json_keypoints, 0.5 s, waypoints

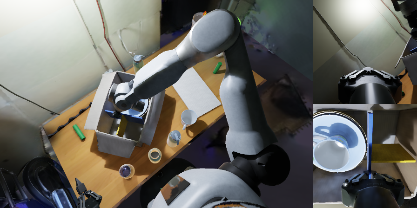R 503 -5 158, 29 22 -93, -61 79 0, 7. L 316 260 291, 99 -8 10, 1 -75 -66, 0. Camera 147 11 963, 30 -25 -92, -63 -77 0
{"right": {"points": [468.5, -31.8, 269.9, 511.1, -15.9, 158.1, 494.5, 5.5, 158.0]}, "left": {"points": [197.2, 268.6, 279.1, 316.3, 252.0, 284.5, 316.2, 267.1, 297.6]}}

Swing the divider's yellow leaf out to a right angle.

{"right": {"points": [465.9, -35.4, 230.5, 505.0, -17.8, 118.0, 492.8, -1.9, 118.0]}, "left": {"points": [197.4, 268.5, 279.3, 316.5, 251.8, 284.5, 316.4, 266.9, 297.7]}}
